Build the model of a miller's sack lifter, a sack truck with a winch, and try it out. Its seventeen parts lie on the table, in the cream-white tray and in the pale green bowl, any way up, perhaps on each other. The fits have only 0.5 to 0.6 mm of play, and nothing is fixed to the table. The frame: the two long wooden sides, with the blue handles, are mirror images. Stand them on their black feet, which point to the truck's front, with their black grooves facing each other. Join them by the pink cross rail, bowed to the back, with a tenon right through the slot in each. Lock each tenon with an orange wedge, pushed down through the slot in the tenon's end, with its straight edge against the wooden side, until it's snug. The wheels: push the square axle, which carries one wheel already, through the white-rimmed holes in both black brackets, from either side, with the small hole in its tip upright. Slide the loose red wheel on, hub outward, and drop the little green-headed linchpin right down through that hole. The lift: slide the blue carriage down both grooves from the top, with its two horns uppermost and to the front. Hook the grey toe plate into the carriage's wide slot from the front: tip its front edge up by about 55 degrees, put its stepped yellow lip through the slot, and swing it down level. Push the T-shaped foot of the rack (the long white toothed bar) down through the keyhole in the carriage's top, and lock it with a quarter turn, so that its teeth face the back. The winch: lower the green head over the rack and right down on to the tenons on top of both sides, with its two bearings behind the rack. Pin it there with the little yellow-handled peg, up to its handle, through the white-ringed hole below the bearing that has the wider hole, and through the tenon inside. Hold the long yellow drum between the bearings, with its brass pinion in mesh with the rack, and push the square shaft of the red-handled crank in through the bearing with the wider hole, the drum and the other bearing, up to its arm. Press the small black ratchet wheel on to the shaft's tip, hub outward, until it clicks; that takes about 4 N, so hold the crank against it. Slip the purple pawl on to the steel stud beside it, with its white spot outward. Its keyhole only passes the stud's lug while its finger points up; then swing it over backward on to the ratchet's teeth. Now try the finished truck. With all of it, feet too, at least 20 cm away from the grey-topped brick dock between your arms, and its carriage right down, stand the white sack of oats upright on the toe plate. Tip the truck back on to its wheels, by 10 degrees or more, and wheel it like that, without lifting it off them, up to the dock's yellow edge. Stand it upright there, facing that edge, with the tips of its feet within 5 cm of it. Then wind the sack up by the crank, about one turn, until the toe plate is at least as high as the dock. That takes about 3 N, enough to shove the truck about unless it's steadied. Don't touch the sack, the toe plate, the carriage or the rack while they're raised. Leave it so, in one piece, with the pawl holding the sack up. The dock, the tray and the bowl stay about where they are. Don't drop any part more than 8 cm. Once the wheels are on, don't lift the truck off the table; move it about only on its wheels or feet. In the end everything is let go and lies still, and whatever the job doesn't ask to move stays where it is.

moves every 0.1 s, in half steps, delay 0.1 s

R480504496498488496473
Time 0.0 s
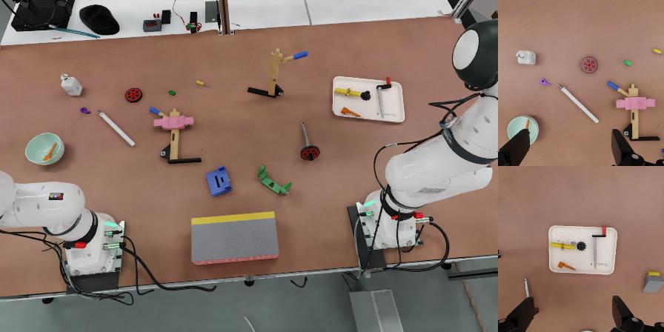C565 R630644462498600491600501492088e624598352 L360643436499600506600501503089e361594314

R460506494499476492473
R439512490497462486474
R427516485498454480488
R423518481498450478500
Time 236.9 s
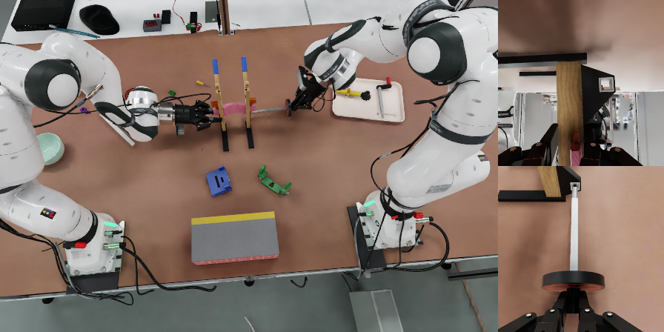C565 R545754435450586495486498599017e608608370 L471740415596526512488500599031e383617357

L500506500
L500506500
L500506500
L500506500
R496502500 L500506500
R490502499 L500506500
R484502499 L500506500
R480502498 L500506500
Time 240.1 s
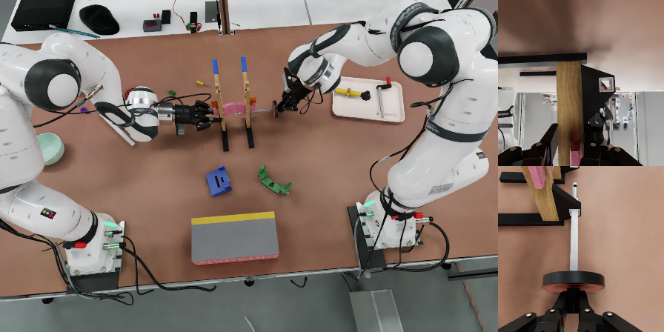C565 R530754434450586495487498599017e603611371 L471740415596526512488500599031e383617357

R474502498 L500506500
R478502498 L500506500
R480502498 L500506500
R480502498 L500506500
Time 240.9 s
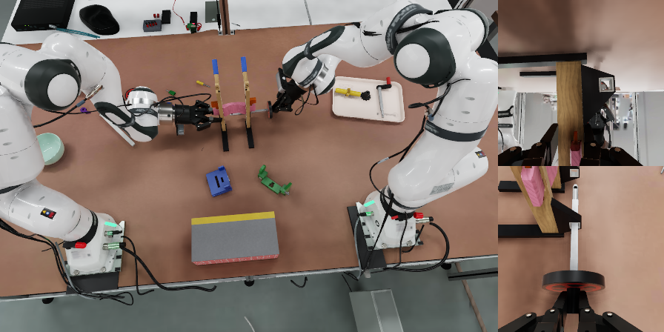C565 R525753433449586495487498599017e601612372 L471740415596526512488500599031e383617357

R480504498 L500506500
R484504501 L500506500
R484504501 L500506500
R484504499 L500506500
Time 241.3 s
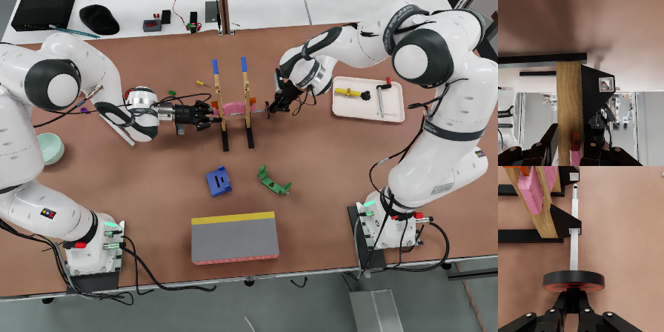C565 R522753432449586495487498599017e600612372 L471740415596526512488500599031e383617357

R482502498 L500506500
R486502499 L500506500
R486502501 L500506500
R486502501 L500506500
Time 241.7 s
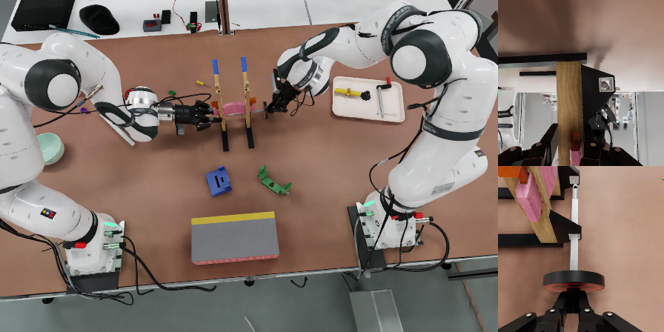C565 R520753432449586495487498599017e599613372 L471740415596526512488500599031e383617357

R490502501 L500506500
R492502501 L500506500
R496502502 L500506500
L500506500
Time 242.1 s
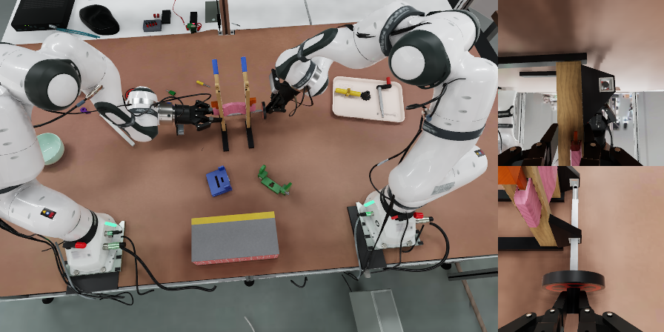C565 R518754432449586495487498599017e598613372 L471740415596526512488500599031e383617357

L500506500
L500506500
L500506500
L500506500
L500506500
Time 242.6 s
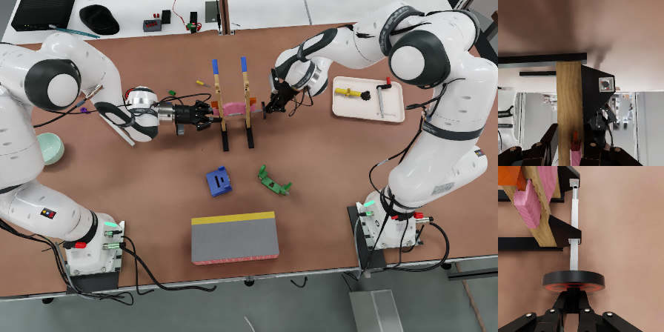C565 R518753432449586495487498599017e598613373 L471740415596526512488500599031e383617357

L500506500
R496504500500500502490 L500506500
R492504499500498504490 L500506500
R492504499 L500506500
R494504499 L500506500
R496502500 L500506500
L500506500
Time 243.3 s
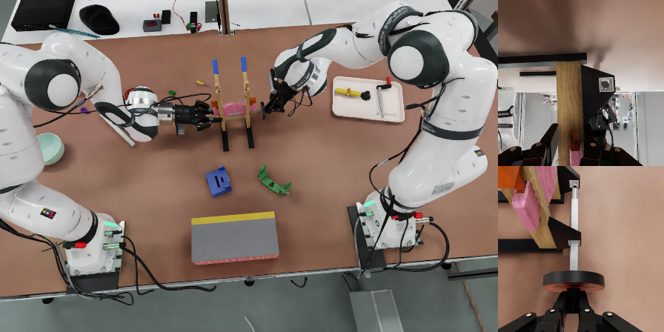C565 R517754432449586495486498599017e598613373 L471740415596526512488500599031e383617357

L500506500
L500506500
L500506500
L500506500
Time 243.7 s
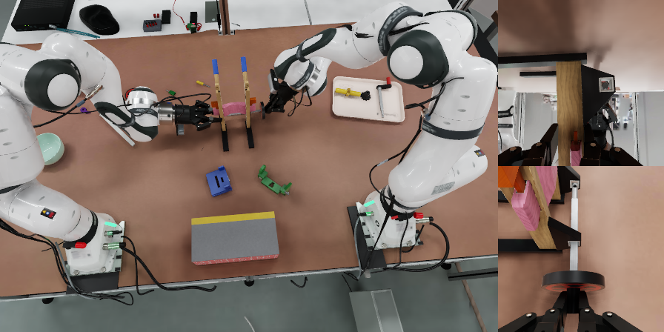C565 R517754432449586495486498599017e598614373 L471740415596526512488500599031e383617357

L500506500
R498498498 L500506500
R496498498 L500506500
R494498497 L500506500
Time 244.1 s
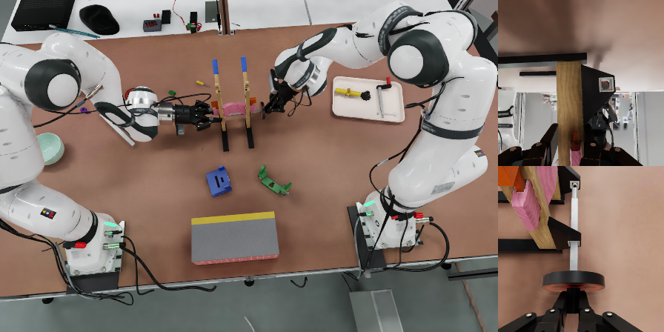C565 R517754432448585494486498599017e598614374 L471740415596526512488500599031e383617357

R494498497 L500506500
R492498497 L500506500
R492498497 L500506500
R490498497 L500506500
R490498497 L500506500
R490498497 L500506500
R492498497 L500506500
R492498497 L500506500
R492498497 L500506500
R492498497 L500506500
R492498497 L500506500
R492498497 L500506500
R494500497 L500506500
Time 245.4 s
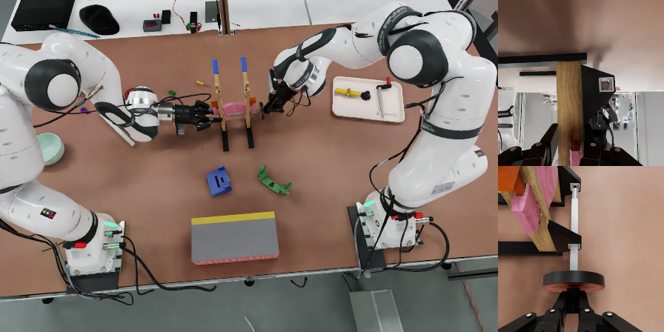C565 R516754432448585494485498599017e598614374 L471740415596526512488500599031e383617357

L500506500
L500506500
R508500501 L500506500
R508500501 L500506500
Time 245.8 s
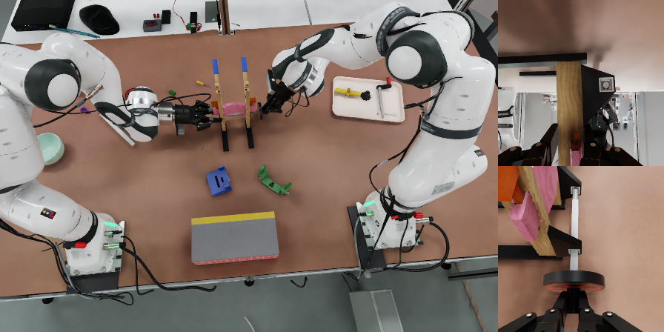C565 R514754432448585494486498599016e597614374 L471740415596526512488500599031e383617357

R508500501 L500506500
R508500501 L500506500
R508500501 L500506500
R508500501 L500506500
R508500501 L500506500
R508500501 L500506500
R508500501 L500506500
R508500501 L500506500
R508500501 L500506500
R508500501 L500506500
R506500501 L500506500
R506500501 L500506500
R502500500 L500506500
R498500498 L500506500
R492500497 L500506500
R486500497 L500506500
R486500497 L500506500
R480500496 L500506500
R474500496 L500506500
R470500495 L500506500
R464500495 L500506500
R460500494 L500506500
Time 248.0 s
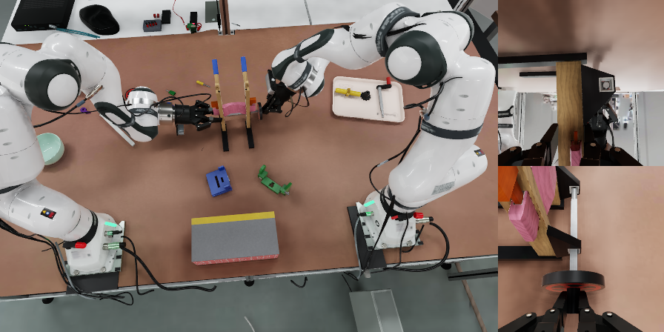C565 R514754432448585495487498599016e597614374 L471740415596526512488500599031e383617357

R458500494 L500506500
R455498492 L500506500
R450500494 L500506500
R450500494 L500506500
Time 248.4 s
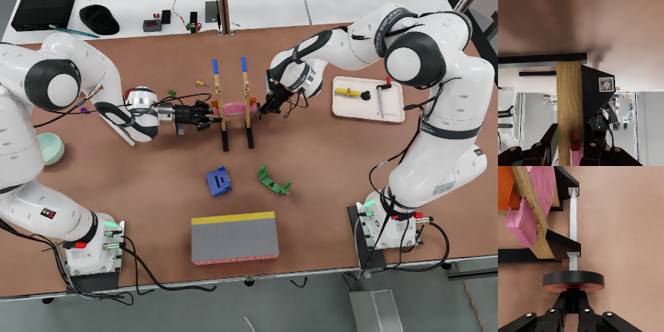C565 R513754431449586495488498599016e596614373 L471740415596526512488500599031e383617357

R450500496 L500506500
R448502495 L500506500
R452502498 L500506500
R450502498 L500506500
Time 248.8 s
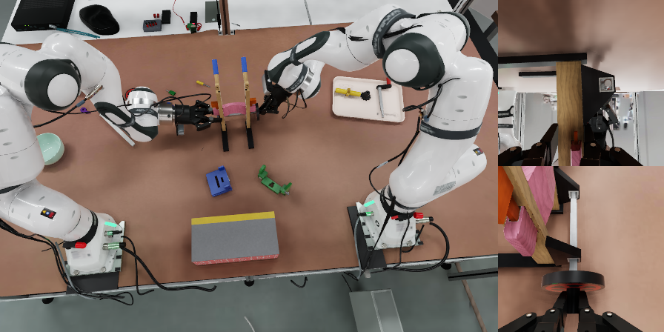C565 R511754431449586496488498599016e595615373 L471740415596526512488500599031e383617357

R450502498 L500506500
R454502498 L500506500
R458502498 L500506500
R462502499 L500506500
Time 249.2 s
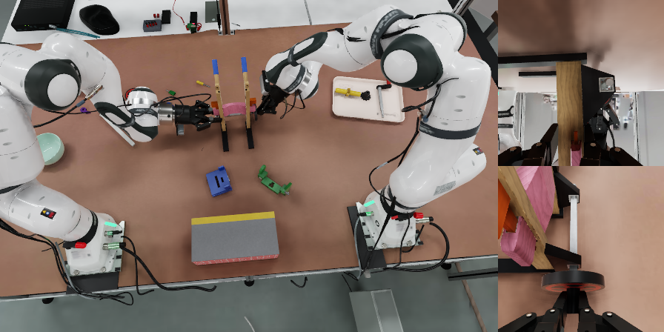C565 R509754430449586495488498599016e594615373 L471740415596526512488500599031e383617357

R466502499 L500506502
R470502499 L500506502
R480502500 L500506502
R490500501 L500506502
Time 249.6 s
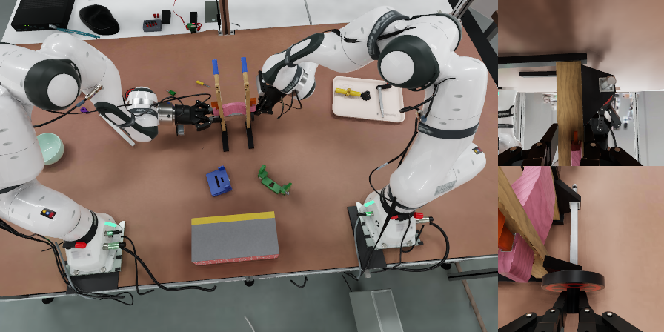C565 R505754430449586495486498599016e593616374 L471740415596526512488500599031e383617357

R500500500 L500506502
L500506502
L500506502
L500506502
L500504502
L500500500
L500500500500500500516
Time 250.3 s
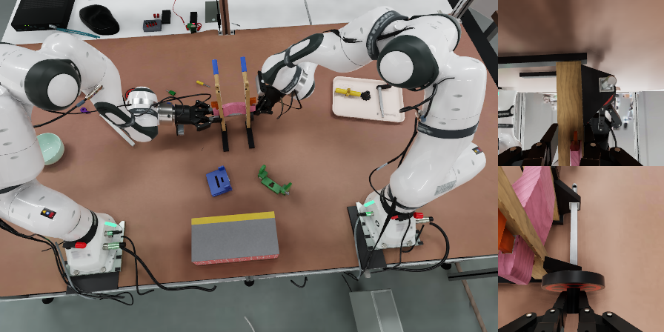C565 R505754430449586495486498599016e593617374 L471740415596526512488500599031e383617357

L500500500500500500516
L500500500500500500516
L500498504500500500508
L503490512
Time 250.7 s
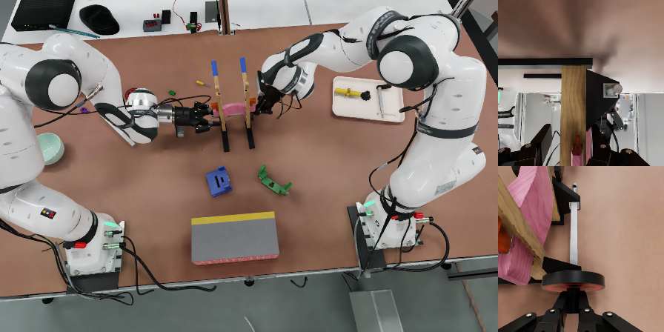C565 R505754430448585494486498599017e593617374 L470741414596526511488501599047e383618357

L503490512
L503490512
L503490510
L503492510
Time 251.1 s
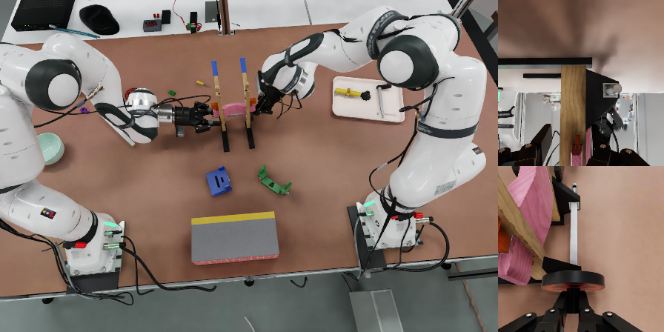C565 R505754430448585494486498599017e593617374 L471741414596526511488501599047e383618357

L501494508
L500496504
hold
hold
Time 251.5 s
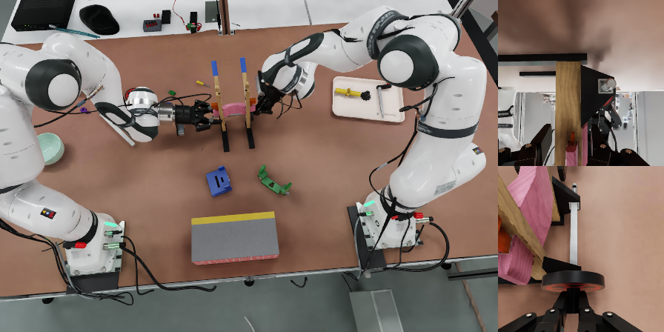C565 R505754430448585494486498599017e593617374 L471740415596525512488500599047e383618357

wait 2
L484494497
L470490495
L453486492
L437480486
L425476481499502506540
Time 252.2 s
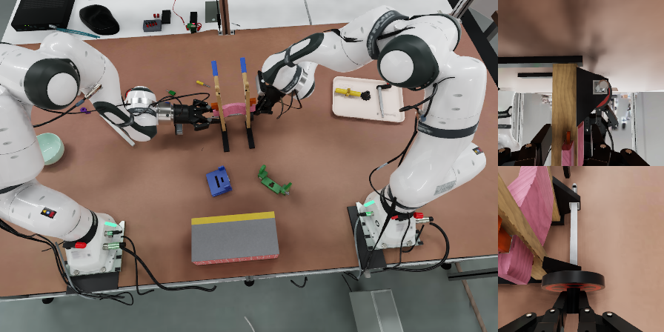C565 R505754430448585494485498599017e593617374 L468740416596526513487500599047e381617357

L420470479497502512540
L415468482494502524540
L411468488491500537526
L410470500490500545512
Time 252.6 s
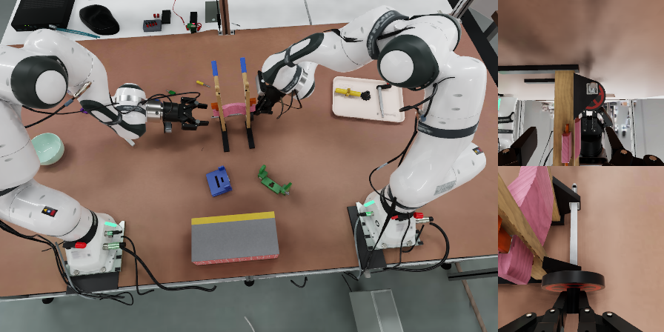C565 R505754430448585494485498599017e593617374 L458739417593534512487500599082e378613353

L413470506490500547500
L417476511490500549500
L420484515490500549500
L424492519490500549500
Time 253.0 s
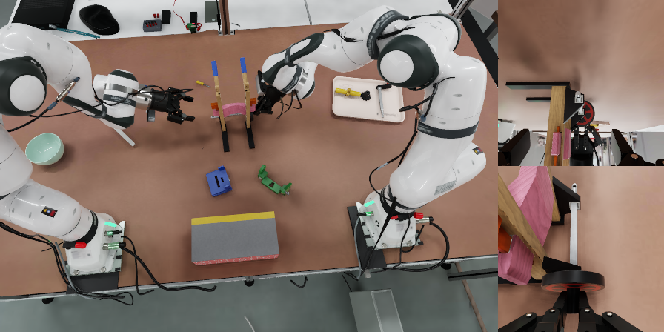C565 R505754430448585494485498599017e593617374 L444736421581557511486501599088e375605344

L427496526490498549500
L431498536490498547500
L434500540490498547500
L436502544490498547500
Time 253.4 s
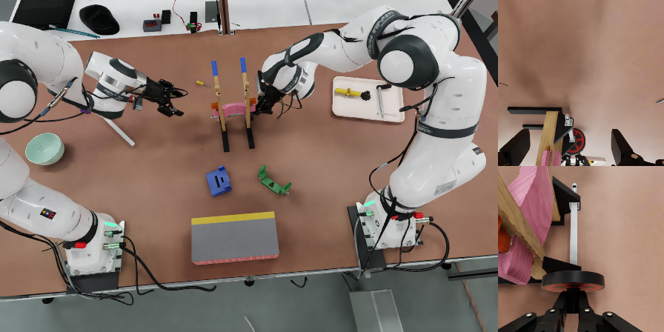C565 R505754430448585494485498599017e593617374 L432736426563577508485502599088e374603339

L436504546490498549500
L435508548492498549500
L435512550490498549500
L433520552489498551500
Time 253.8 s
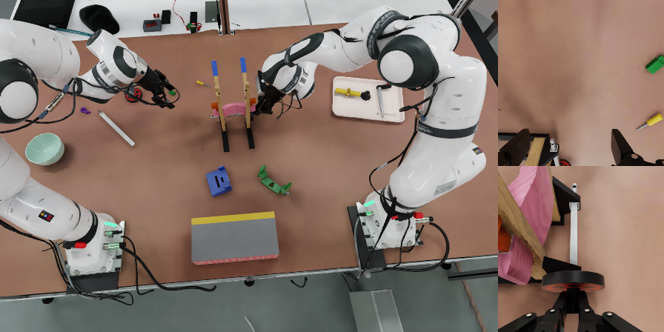C565 R505754430448585494486498599017e593617374 L422735433541591505484502599088e375603339

L433526552487498551500
L433532552485500553500
L431532554485500553500
L431534558485498555500
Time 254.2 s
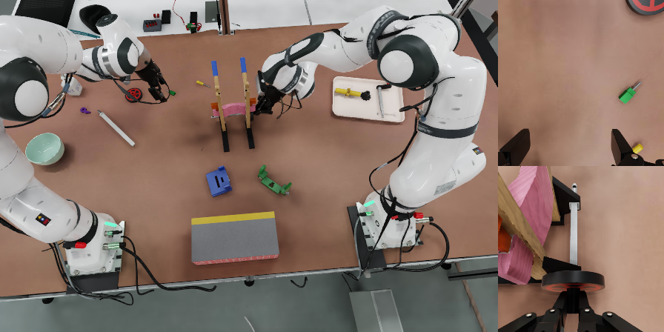C565 R505754430448585494486498599017e593617374 L412735440517598502482501598088e378605342

L429532558487498555500
L426534560487498557500
L424532559487498559500
L421534557487498559500
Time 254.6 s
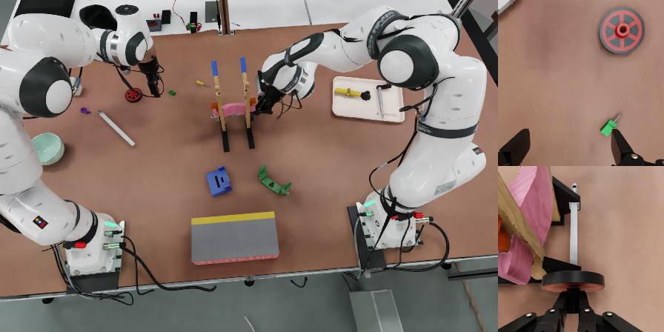C565 R505754430448585494486498599017e593617374 L402738447493600497481502598088e384611348

L420532559488498561500
L419534557488498561500
L419534555490498563500
L417536551490498563500
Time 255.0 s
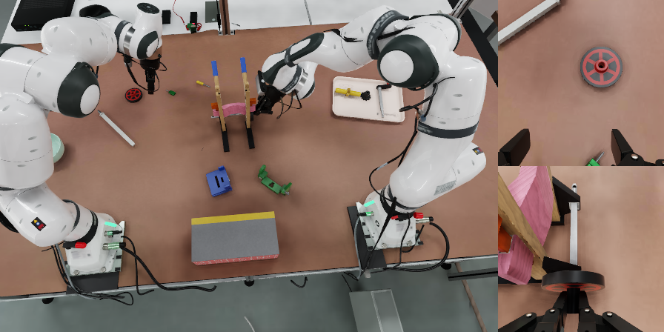C565 R505754430448585494486498599017e593617374 L392742454468594491480502598088e392621356

L417538547490500563500
L422540537490500561500
L425540529491500559500
L434540518494500548500
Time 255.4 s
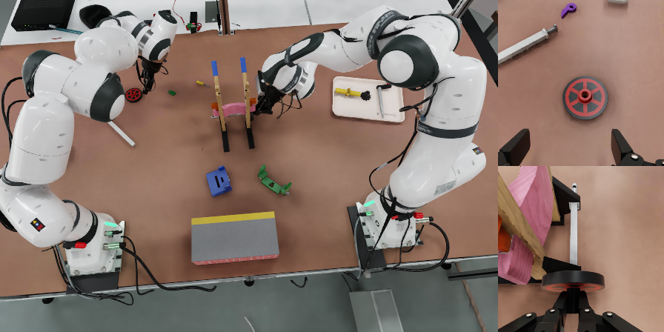C565 R505754430448585494486498599017e593617374 L381748459445583486478502598088e399635363

L441536511497502536500
L457520506498502526500
L470500503498502518500
L482486504501502514500
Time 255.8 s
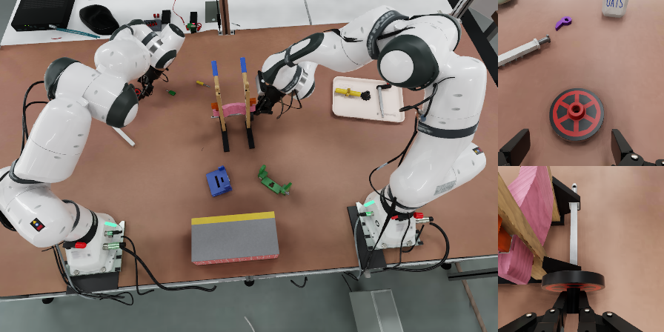C565 R505754430448585494486498599017e593617374 L374756460435575484478502598088e402645367

L486482505501502514500
L486484503501500514500
L486486499499500512500
L490490499499500510500
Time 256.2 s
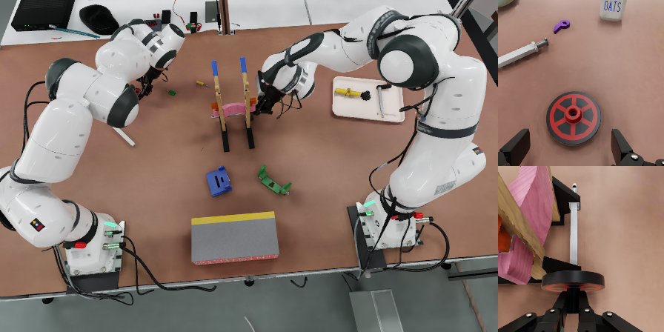C565 R505754430448585494486498599017e593617374 L373754461434573485478501598088e402646367

L494496499499502508500
L496502500
L498504500
hold
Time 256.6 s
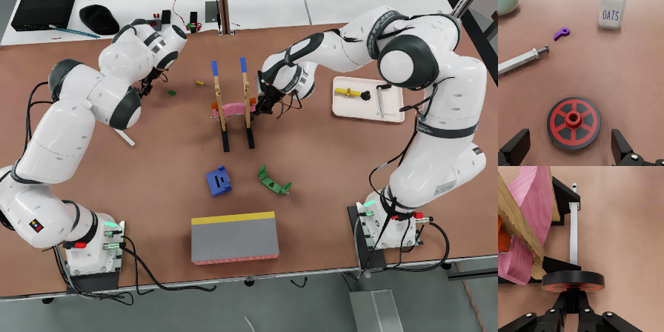C565 R505754430448585494486498599017e593617374 L373754460431571485479500598088e403646367

hold
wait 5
L494506497500506498500
L488512495500514498500
L482518494500524498500
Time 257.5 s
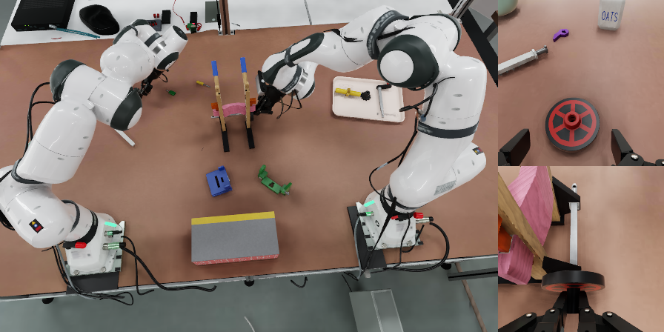C565 R505754430448585494486498599017e593617374 L372754461430570486480499598088e404647367

L479524486498528496500
L480522478496530496500
L480514472496532496500
L482510472496526496500
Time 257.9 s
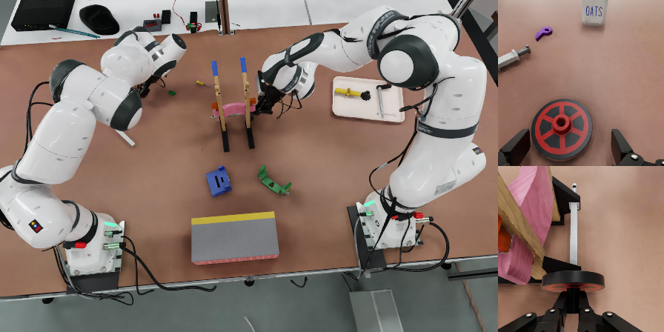C565 R505754430448585494486498599017e593617374 L369758463428569495491498600088e404646366

L486506473497520494500
L490504475497514494500
L490502481497512494500
L487504483496508496500
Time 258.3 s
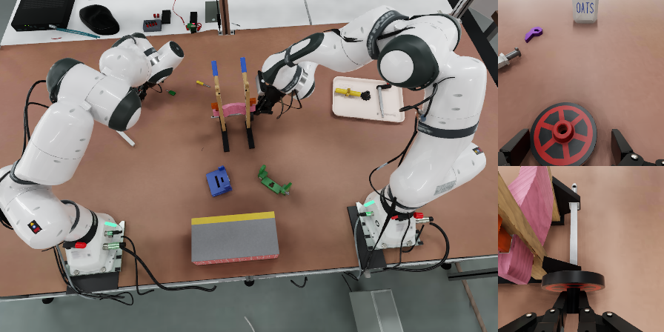C565 R505754430448585494486498599017e593617374 L366761461428569500500499600088e405643364

L487506485498506496500
L489504485498506496500
L493502487498506496500
L497500490498506496500
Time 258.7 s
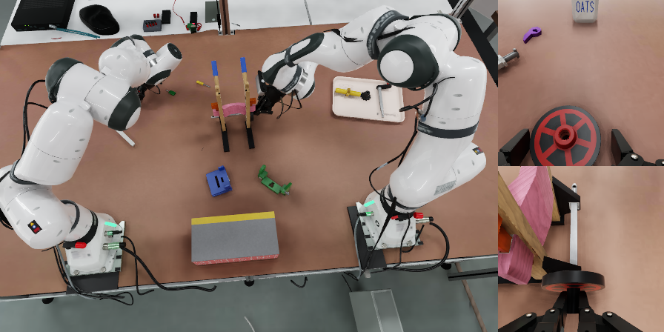C565 R505754430448585494486498599017e593617374 L365762460428569501501499600088e405643364

L499498490498504496500
L501498490498504496500
L501498490498504496500
L499496490498504496500
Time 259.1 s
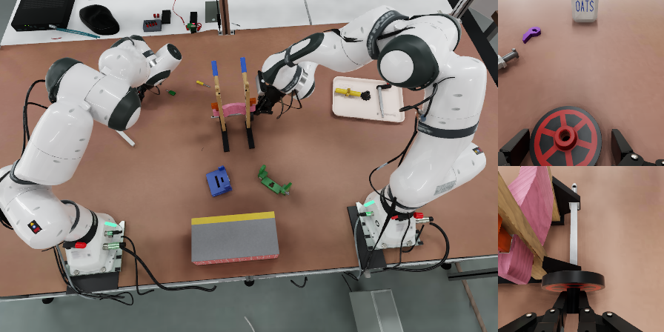C565 R505754430448585494486498599017e593617374 L364762460428570501501500600088e405643364

L501494490
L501494492
L502494496
hold
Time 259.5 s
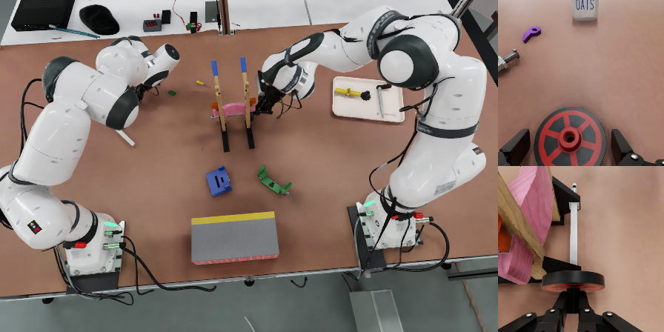C565 R505754430448585494486498599017e593617374 L364762459430571502503500600088e404641363

hold
L500502504
L498504504
L498504504
L498504504
L498504504
L498504504
L498504504
L498504504
L498504504
L500504504
L500502504
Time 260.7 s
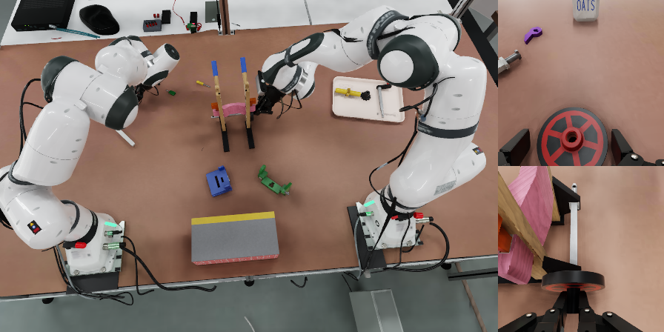C565 R505754430448585494486498599017e593617374 L364761459430571502503500600088e404640363

L502502504
L502500504
L502500504
L502500504
L502500504502500500460
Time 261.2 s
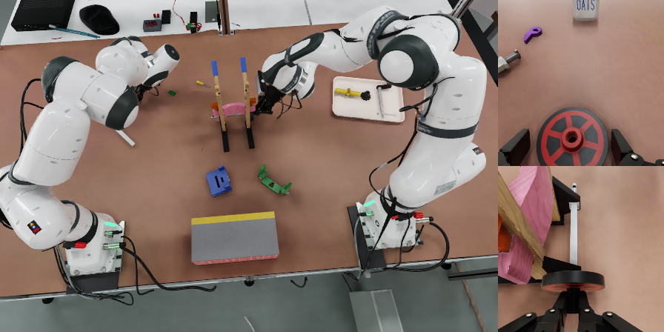C565 R505754430448585494486498599017e593617374 L364762459430571502503501600088e404641363

L502500504500500500460
L500500502500500500460
L500500500500500500460
L500500500500500500460
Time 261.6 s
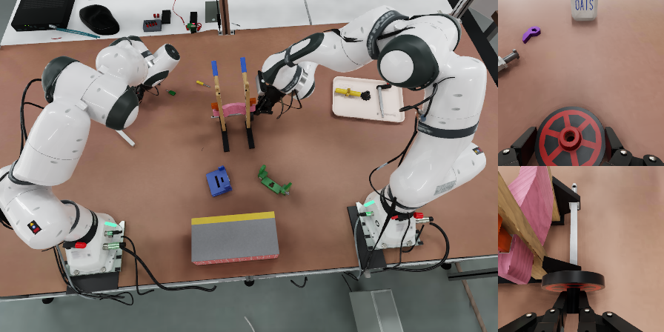C565 R505754430448585494486498599017e593617374 L364762459430571502503500600076e404641363

L500500500500500500460
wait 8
L500490500
L500482500
L500464498
L500448498
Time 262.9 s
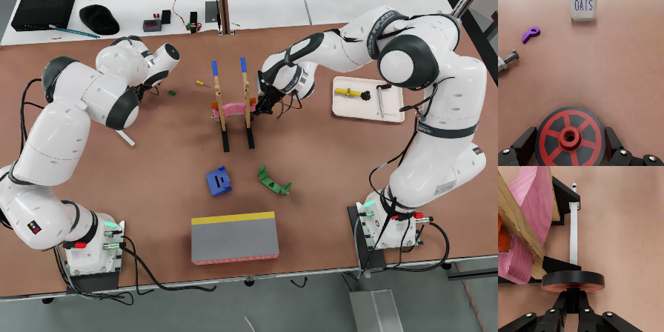C565 R505754430448585494486498599017e593617374 L364761460429571502503500600076e404640363

L501440492
L503434486
L506446482
L506460478
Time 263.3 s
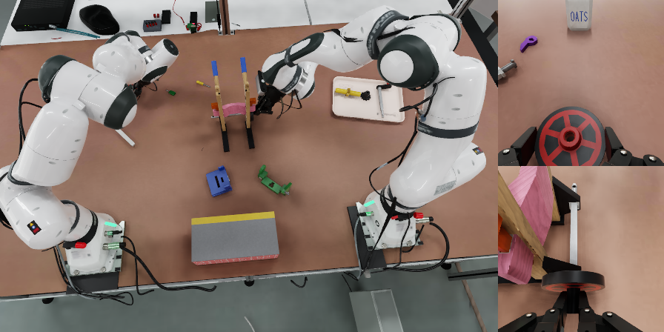C565 R505754430448585494486498599017e593617374 L364756462429570504503498600076e404639362

L504474476
L502482474
L500486474
L500486474
